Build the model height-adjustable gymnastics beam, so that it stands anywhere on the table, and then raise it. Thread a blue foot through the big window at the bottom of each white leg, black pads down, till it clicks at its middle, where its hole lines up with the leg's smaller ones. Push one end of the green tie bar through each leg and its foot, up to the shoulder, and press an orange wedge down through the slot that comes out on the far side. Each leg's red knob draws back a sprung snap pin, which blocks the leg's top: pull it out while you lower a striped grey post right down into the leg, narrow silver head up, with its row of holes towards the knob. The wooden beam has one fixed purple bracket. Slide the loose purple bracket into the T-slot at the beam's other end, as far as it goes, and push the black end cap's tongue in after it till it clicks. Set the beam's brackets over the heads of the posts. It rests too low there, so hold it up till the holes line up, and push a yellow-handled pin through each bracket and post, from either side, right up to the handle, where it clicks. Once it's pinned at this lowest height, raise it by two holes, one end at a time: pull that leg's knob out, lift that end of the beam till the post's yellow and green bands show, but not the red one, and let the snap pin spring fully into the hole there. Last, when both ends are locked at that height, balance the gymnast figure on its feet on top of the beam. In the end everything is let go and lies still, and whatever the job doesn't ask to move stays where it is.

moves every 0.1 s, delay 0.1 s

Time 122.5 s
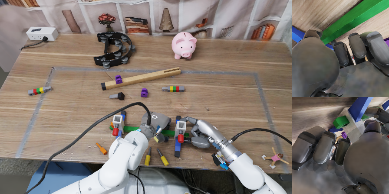C557 R529681325414551510489500401041e595629209 L516688326525597497511501599028e415639245

R524486500 L494471504
R513492500 L496483504
R504496499 L498494501
R501498500 L499497501
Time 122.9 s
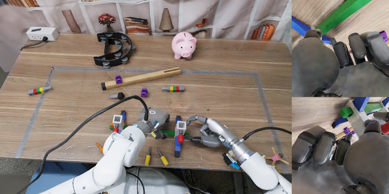C557 R537677325414551510488500401041e598626208 L514680327525597497511500599028e412638246

hold
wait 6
L488480496502500496500
L476459491504500492500
L468452487506500493500
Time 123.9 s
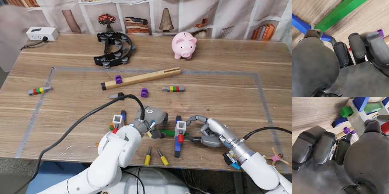C557 R537677325414551510489500401041e598626207 L511674326529596498511499599028e408637244

L466455483506501495500
L468467482505501498500
L470476484504501501500
L473482483503502502500
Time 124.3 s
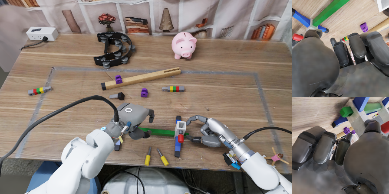C557 R537677325414551510489500401041e598626207 L497659320534594505511491599028e392629235

L482488490502502502500
L480493489502503504500
L473494484502504506500
L468494482503504507500
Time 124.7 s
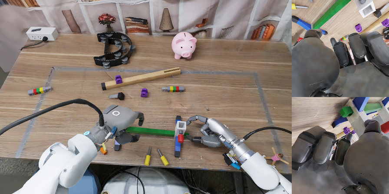C557 R537677325414551510489500401041e598626207 L488654315530595506515489598028e382619231

L479495489502503505500
L479502489502505507500
L473506486502507510500
L471508486502507511500e486460485
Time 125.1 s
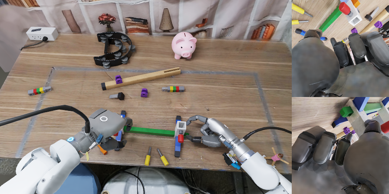C557 R537677325414551510489500401042e598626208 L477654310521597508523487597028e372603227

L474512488502509511500e494477479
L470520489501510513500
L477516495501506509500
L481518497501508509500e502505487
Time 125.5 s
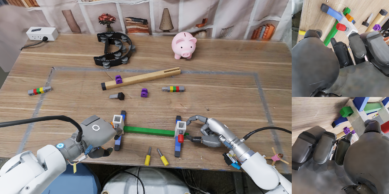C557 R537677325414551510489500401042e598626208 L467659306506599509537489592028e368591221

L480525496501512512500e502508490
L480530499501513512500
L484526503501512510500
L489520502500509507500e502507504
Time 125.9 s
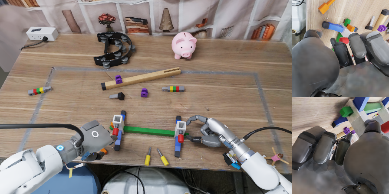C557 R537677325414551510489500401042e598626208 L460668305493599512554493584028e368591220

L493518502501507505500e504516500
L497516503501507504500
L498514503500506503500
L497512503500505503500e505517499
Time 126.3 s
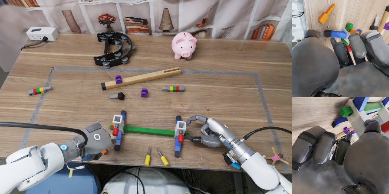C557 R537677325414551510489500401042e598626208 L457675306486598515563497577028e369594222

L498510501500504503500e507524492
L499508501500503501500
L499506502500503501500
L499507501500503501500e505514497
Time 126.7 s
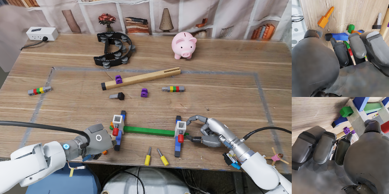C557 R537677325414551510489500401042e598626208 L457678307484597517568498573028e370599222

L499508501500503502500e507517495
L499507501500502501500
L500503501
L501502499
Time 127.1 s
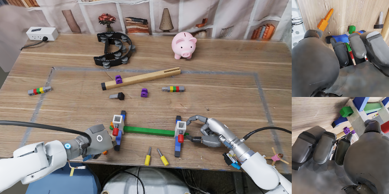C557 R537677325414551510489500401042e598626208 L456680308482597519571499571028e372602222

L501502498
L500502498
L500501498
hold
hold
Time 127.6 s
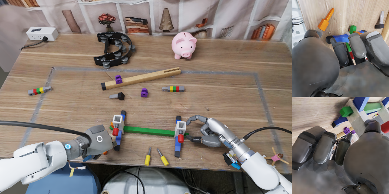C557 R537677325414551510489500401042e598626208 L456681307483597518571499571028e372603222

hold
L499514502
L497528503499500499500
L497529501
L497522502
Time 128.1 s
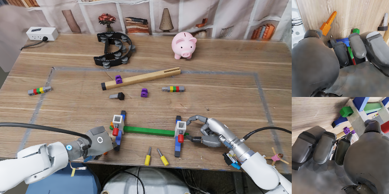C557 R537677325414551510489500401042e598626208 L455687308483597518571499571028e373605222

L498512502
L499506501
L498504499499500501488
L498504498499500501488
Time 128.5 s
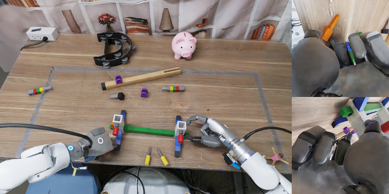C557 R537677325414551510489500401042e598626208 L455691310484597518571499570026e374607222

L498504498
hold
hold
hold
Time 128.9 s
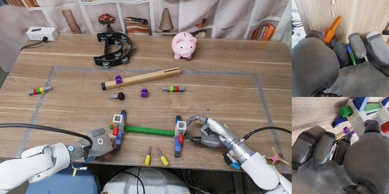C557 R537677325414551510489500401042e598626208 L455692309483597517571500571018e374607223

L500500500500500500483
L500500500500500500483
L500500500500500500490
L500500500500500500490
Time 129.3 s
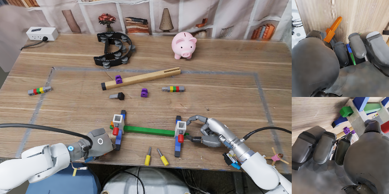C557 R537677325414551510489500401042e598626208 L455692309483597517571500571013e374607223

L500500500500500500490
L500498500
L500496500
L500481500
L500468500
L499470503e497493496
L499480503e500500494
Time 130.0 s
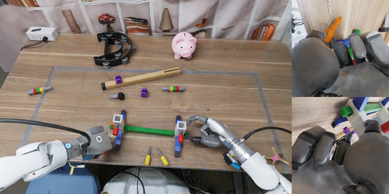C557 R537677325414551510489500401042e598626208 L455684309483597516571500571013e372604223

L500491501
L500496501
hold
hold
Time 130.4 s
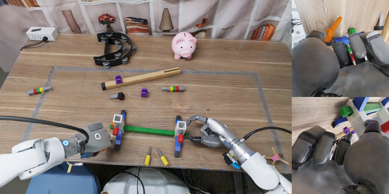C557 R537677325414551510489500401042e598626208 L455681309483597517571500571013e372603222

L504476504500502500490
L508452507500504500490
L510439518503506501490
L511441520503507501490e498495527
L515444524503509501490e501499538
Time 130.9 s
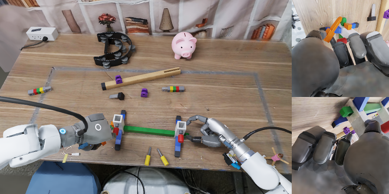C557 R537677325414551510489500401042e598626208 L458664311484597516575501566013e371599229

L519446529503511500490
L524456535503515501490
L528466539503517502490e521510570
L529482536502516501490e529518564
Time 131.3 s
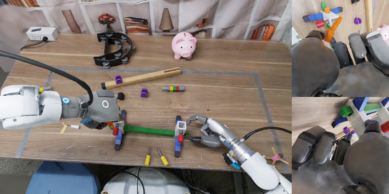C557 R537677325414551510489500401042e598626208 L467645321487597521586500551013e374599248

L528495534502515500490
L522504528501513500490
L520511524500511500490
L519519523500510500490
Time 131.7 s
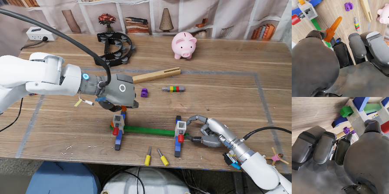C557 R537677325414551510489500401042e598626208 L478644333492596526595500532013e386605269

L519524521500510500490
L512515513499506500490
L510517511499505500490
L511526514500506500490
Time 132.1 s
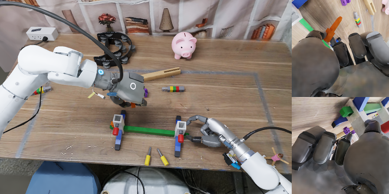C557 R537677325414551510489500401042e598626208 L485652340494596527598500520013e396607278

L513532512499507500490e515498515
L508520507499504500490e505491511
L506521507500503501490
L506530510500504500490
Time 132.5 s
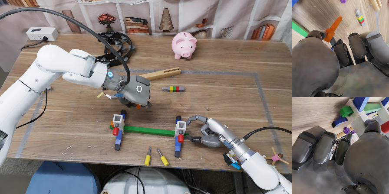C557 R537677325414551510489500401042e598626208 L489662344496596528599500512013e402607283

L509535507499505500490
L506522504e504492508
L505519502499502500490e500491507
L500523505
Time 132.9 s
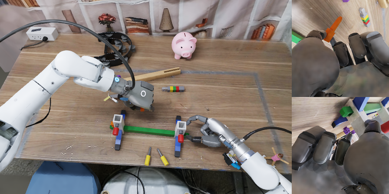C557 R537677325414551510489500401042e598626208 L492673347498596528600500507013e406607285

L501524502500501500490
L503518502
L503515501499501500490
L502512501e503495505
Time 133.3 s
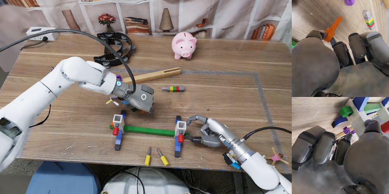C557 R537677325414551510489500401042e598626208 L493681348498596528600500505013e408607286

L501509502e501494504
L499507502
L499507501
L500506502501501500490
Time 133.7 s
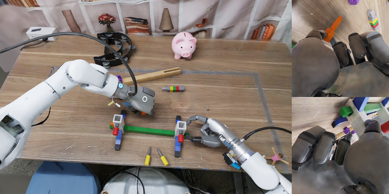C557 R537677325414551510489500401042e598626208 L493684349498596528600500505013e409606288

L501507502
L501506502
L501503501
hold
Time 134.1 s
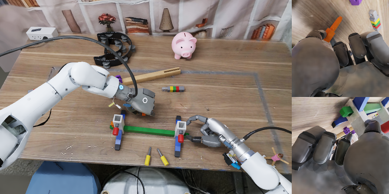C557 R537677325414551510489500401042e599625207 L494687349499596528600500503013e410606288

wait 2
R505487494503497496496 L501506501
R509474488507494493500 L501512501
R510471488508494493500 L501514500500500499490
R506474489509493491500 L500511498
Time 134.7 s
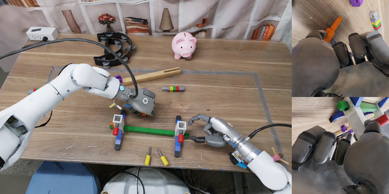C557 R539671322417556509494507400041e602621206 L494689350499596529600500504013e411607288

R503475489511491488500 L500509498
R500475491512490488500 L500505499500500500518
R498479493512491488500 L500503499500500500518
R495484495512491488494 L500500499499500500512
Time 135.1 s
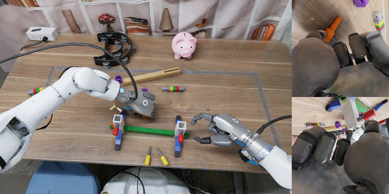C557 R540661318427568508510521403041e608614205 L494692350500596529600499504019e411608288

R493486496512490488494 L500498498
R491488498512490488500 L500484494
R490487500512491489500 L500470492
R490489500511492490500 L495463494501498499500
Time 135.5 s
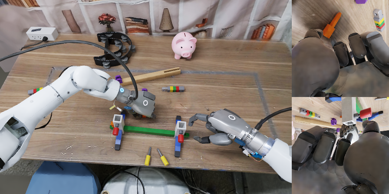C557 R537657316440579510528533410034e610610207 L494688348499596528600500504025e409607287

R491492500509492491500 L490464495502496498500
R492494500508493493500 L487470496501496498500
R492495501508494493500 L483472497501495498500
R490497501508494492500 L478472499501494498500
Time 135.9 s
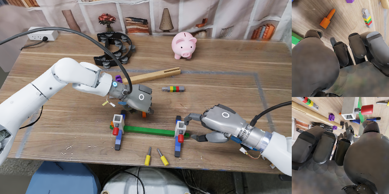C557 R534655316450585515542539418034e612609210 L490674345500596528600497509025e401605283

R490496501508493492500 L475472500501494499500e473486486
R493497500504496496500 L485482500501496499500e483489492
R493498501504496496500 L481486502501496499500
R491500501507494493500 L474485499500495498500
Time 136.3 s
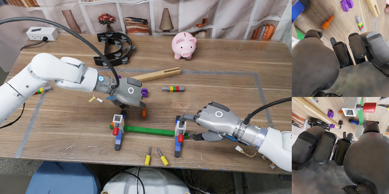C557 R531654317457588518552541425034e612608213 L483665345501596529599494516025e392601279

R489499501508493492500 L466481503501493499500
R492498500505496496500 L480488502501496499500
R492499501505496496500 L479491502501496499500
R491501502506495493500 L472491501500494498500
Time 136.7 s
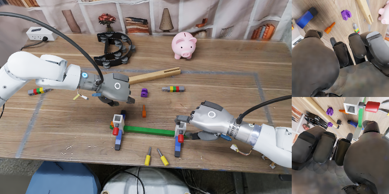C557 R528654317464590523561542433034e613608216 L473659346501596529597492523026e385598273

R488500502507493493500 L463489504501492498500
R492500501505496496500 L478493502501495499500
R490501502505495495500 L477499501501493498500
R487503503508493492500 L470501500500490496500
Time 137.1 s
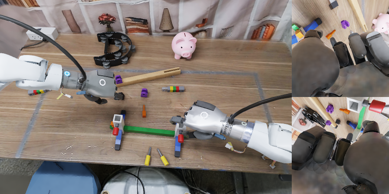C557 R525655318471591528569541441034e613608220 L462656348501595530594489532026e379594267

R487501502507493492500 L468504501500491498500
R485503503508493492500 L486502500500496499500
R483506506511491489500 L498500499
R478508506511489489500
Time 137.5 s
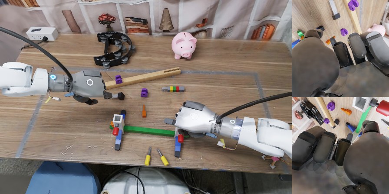C557 R520657321481591537580536453034e612609226 L453657348501595530591487540026e375592261

R476508506511489489500
R476511508511490488500
R475512508511489488500 Le502507498
R474515510511489489500 Le502508498
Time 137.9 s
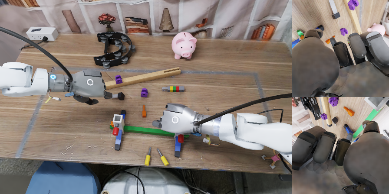C557 R513661325491586550592526470034e608613235 L454657348501595530591486540026e375592261

R473518512511489489500
R474522512510490490500
R475523513509491490500
R480520509505494493500
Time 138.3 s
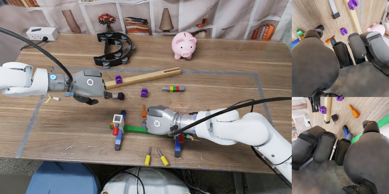C557 R504669332498578563598513487034e601619246 L454656348501595530590486540026e376594260

R483518509503495495500
R487519511504496495500
R488517509503497496500
R490515506502497498500
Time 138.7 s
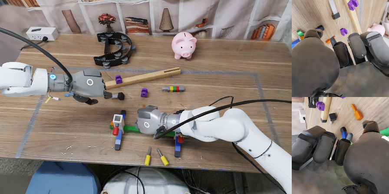C557 R498676337500574568600505494034e595622252 L454657348501595530590486540026e376594260

R492512506502497498500 Le502506499
R494510505 Le502507499
R494507503501499499500
R497505502
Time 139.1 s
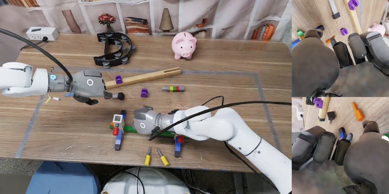C557 R495680339500572570600502497034e592623255 L454657348501595530591486540026e376595260

R496504501500499499500
R496505503
R496506504501499499500
R496507503
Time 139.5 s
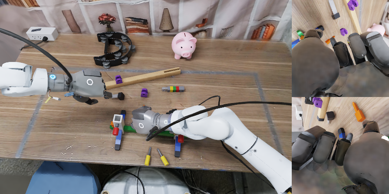C557 R494682341501571570600501498034e591623256 L453656348501595530590486540026e376595260

R496504501
R498502500
hold
hold
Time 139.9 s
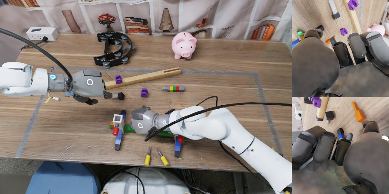C557 R494683341501571571600500499034e590624257 L454657348501595530590486540026e376596260

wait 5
R500509511499498500500
R500518521499497500500
R503520523
R502519517499499499500
R501513509
